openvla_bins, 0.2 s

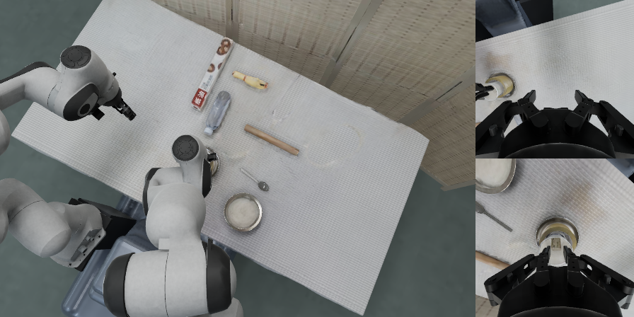R -137 4 1208, -1 10 100, -100 6 -1, 29. L -381 -162 1127, 0 24 97, -77 -62 15, 85. Camera 1271, 0 -23 -97

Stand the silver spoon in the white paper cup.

128 128 128 128 128 128 115 128 128 128 128 128 128 255
